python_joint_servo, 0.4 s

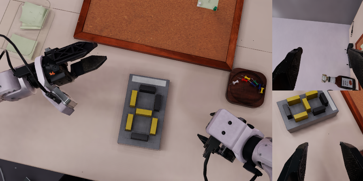R joints -78 -98 79 -17 62 13 41, 274 -155 139, 31 63 -72, 93 -35 10, 45. L joints -50 64 -51 18 24 -45 29, 346 86 220, 50 -85 19, 4 -19 -98, 64. Camera 143 -37 844, 23 5 -97, 23 -97 0
right.servo_j([-1.353, -1.702, 1.380, -0.301, 1.090, 0.232, 0.710])
right.gripper.move(0.045)
left.servo_j([-0.868, 1.124, -0.887, 0.307, 0.416, -0.779, 0.514])
left.gripper.move(0.064)

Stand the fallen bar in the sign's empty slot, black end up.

right.servo_j([-1.347, -1.706, 1.379, -0.300, 1.100, 0.227, 0.716])
